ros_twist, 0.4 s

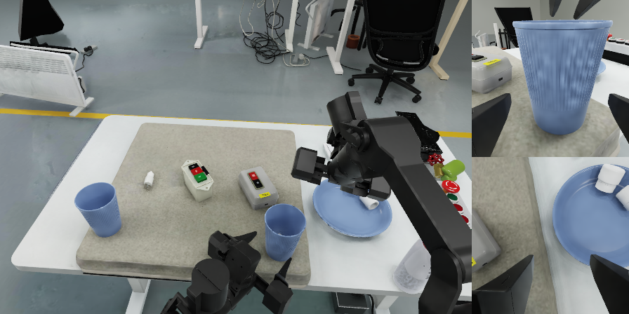R 473 -133 117, 46 2 -89, -16 -98 -10, 49. L 342 -8 47, 79 -60 -12, -60 -80 0, 86. Camera -1 38 605, 74 6 -67, 9 -100 2

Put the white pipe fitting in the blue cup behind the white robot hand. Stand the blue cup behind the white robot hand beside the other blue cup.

right_twist: {linear: {x: 0.101, y: -0.210, z: -0.127}, angular: {x: -0.66, y: 0.15, z: 0.80}}
right_gripper: {position: 0.050}
left_twist: {linear: {x: -0.053, y: 0.242, z: 0.015}, angular: {x: 0.00, y: 0.00, z: 0.47}}
left_gripper: {position: 0.086}
